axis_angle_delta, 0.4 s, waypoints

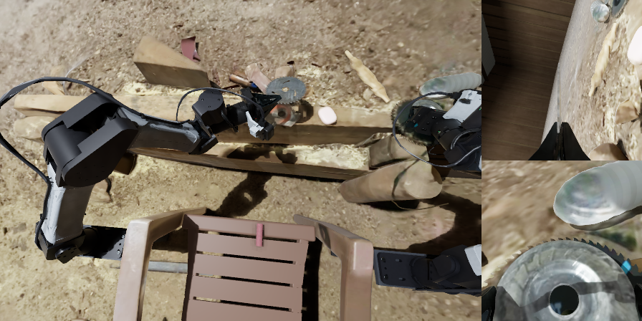R 446 -537 39, 86 -20 -47, -22 -98 0, 92. L 404 -53 126, 43 -90 5, -17 -14 -98, 2. Camera 60 1 564, 34 6 -94, 8 -100 -4

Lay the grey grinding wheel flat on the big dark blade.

right position: -0.4 0.2 -0.6; rotation: 0.38 0.70 0.60 1.0; gripper: 7.5
left position: 0.3 -0.2 -0.8; rotation: 0.32 0.75 0.57 1.2; gripper: 0.0
